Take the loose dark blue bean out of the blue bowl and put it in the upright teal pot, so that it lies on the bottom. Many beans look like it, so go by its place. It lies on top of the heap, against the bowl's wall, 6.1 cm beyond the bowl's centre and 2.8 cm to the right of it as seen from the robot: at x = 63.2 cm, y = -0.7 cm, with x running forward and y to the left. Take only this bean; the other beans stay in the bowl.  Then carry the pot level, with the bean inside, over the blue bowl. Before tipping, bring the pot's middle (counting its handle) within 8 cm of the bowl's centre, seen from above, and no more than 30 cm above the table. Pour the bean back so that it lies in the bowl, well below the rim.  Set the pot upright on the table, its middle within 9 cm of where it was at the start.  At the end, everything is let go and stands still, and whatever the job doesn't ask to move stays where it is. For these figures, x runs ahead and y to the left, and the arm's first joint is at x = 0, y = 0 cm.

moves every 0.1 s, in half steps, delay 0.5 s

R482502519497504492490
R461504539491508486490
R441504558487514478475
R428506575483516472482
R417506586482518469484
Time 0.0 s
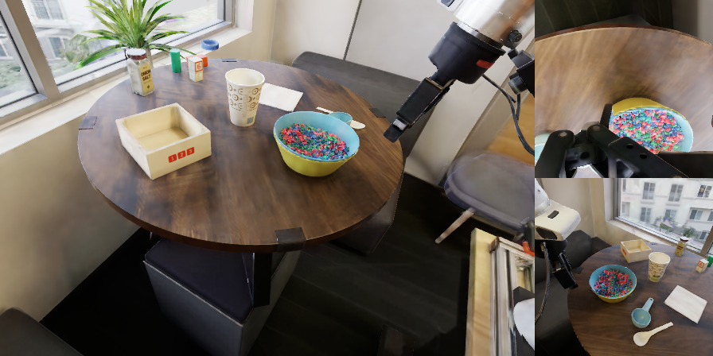C542 R560566352474596504436486424088e678479291

R434506571487514473494
R433506573487514473483
R434506571486514471483
R429500577485516468486
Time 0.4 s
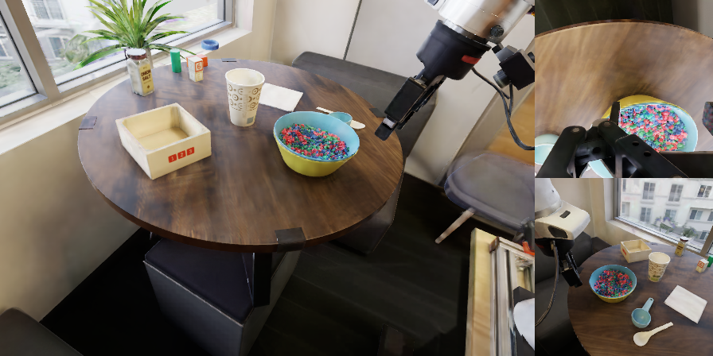C542 R556566356479598500432486428066e670478296

R443498564488512476500
R439504568488512476489
R441510569489514474489
R438510570489514474490
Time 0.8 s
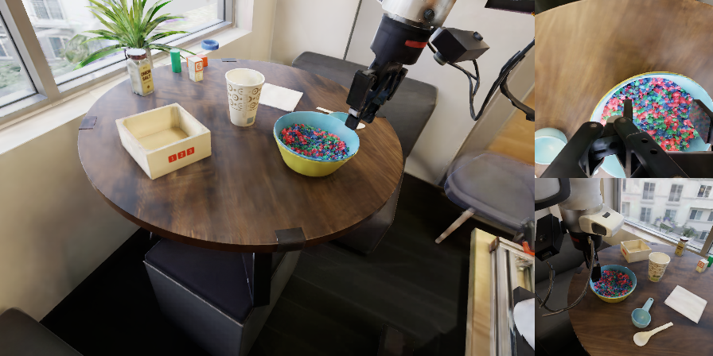C542 R546568365492599493426489434044e650477308

R451506558493510480500
R455512553494508483500
R463512546495508485500
R467510541496508488500
